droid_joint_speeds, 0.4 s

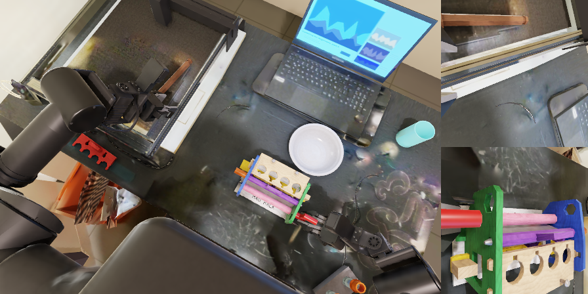R joints -12 -60 53 -95 -14 -2 45, 303 -197 57, 0 69 -73, 100 1 1, 18. L joints 13 43 8 -127 47 73 3, 390 324 156, 53 -16 -83, -33 -94 -2, 46. Camera 166 16 899, 24 13 -96, 49 -87 0

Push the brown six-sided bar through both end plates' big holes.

[0.00, 0.00, 0.00, 0.00, 0.00, 0.00, 0.00, 1.00, 0.22, -0.04, 0.34, 0.33, -0.25, -0.08, -0.31, 0.56]
